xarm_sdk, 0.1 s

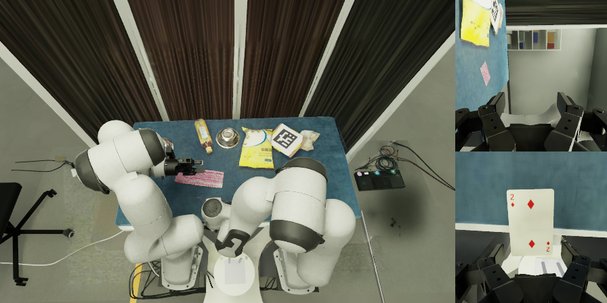R 105 97 13, 0 -2 -100, 14 -99 2, 74. L 332 173 188, 5 -100 0, 0 0 100, 68. Camera -133 39 1189, 48 2 -88, 3 -100 0
right.set_servo_cartesian([105.4, 96.6, 13.2, 179.1, 0.2, 7.9])
right.set_gripper_position(739)
left.set_servo_cartesian([332.4, 173.0, 188.0, 90.2, -0.1, 2.9])
left.set_gripper_position(679)

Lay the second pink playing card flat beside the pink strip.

right.set_servo_cartesian([106.8, 97.5, 8.4, 179.7, -0.1, 8.0])
right.set_gripper_position(740)
left.set_servo_cartesian([332.2, 173.0, 188.1, 90.2, -0.1, 2.9])
left.set_gripper_position(681)
